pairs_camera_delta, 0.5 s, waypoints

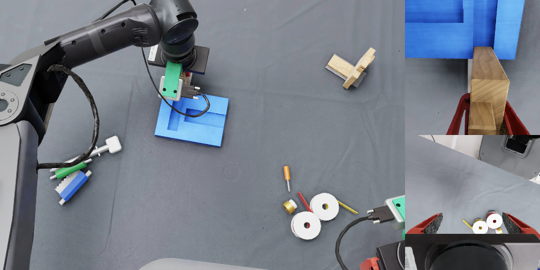R 305 201 700, -2 32 95, -97 21 -9, 98. L -42 -133 906, 1 22 98, -98 -19 5, 20. Camera 921, 0 -22 -97

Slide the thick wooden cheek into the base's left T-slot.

R: position x=+0 y=+0 z=+0 | L: position x=+0 y=+2 z=+0 rotation rx=-0.2 ry=-0.2 rz=-0.6 grip=-20
